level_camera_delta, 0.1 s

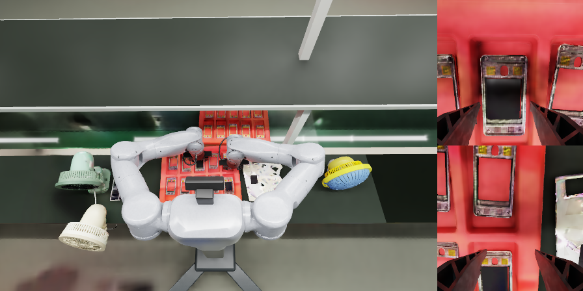R 57 1202 494, 0 100 -1, 100 0 4, 46. L -119 1233 549, 1 100 0, 100 -1 5, 50. Camera 1275, -1 88 47, 100 1 0

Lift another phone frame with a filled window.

R500500500500500500499 L499507500500500500499
